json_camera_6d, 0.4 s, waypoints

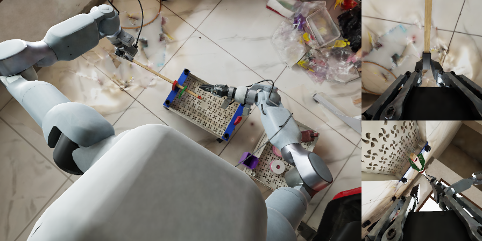R 104 -161 981, -91 -25 32, -40 38 -83, 32. L -267 -323 1064, 4 17 98, -50 86 -13, 20. Camera 1181, 0 -16 -99
{"right": {"position": [0.104, -0.161, 0.981], "rotation": [-0.084, 0.889, 0.450, -0.401, 0.383, -0.832], "gripper": 0.032}, "left": {"position": [-0.267, -0.323, 1.064], "rotation": [0.866, 0.486, -0.118, -0.499, 0.856, -0.133], "gripper": 0.020}}

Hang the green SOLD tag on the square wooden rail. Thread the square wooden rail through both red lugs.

{"right": {"position": [0.126, -0.129, 0.950], "rotation": [-0.260, 0.940, 0.223, -0.439, 0.090, -0.894], "gripper": 0.024}, "left": {"position": [-0.267, -0.323, 1.064], "rotation": [0.866, 0.487, -0.118, -0.499, 0.856, -0.133], "gripper": 0.000}}
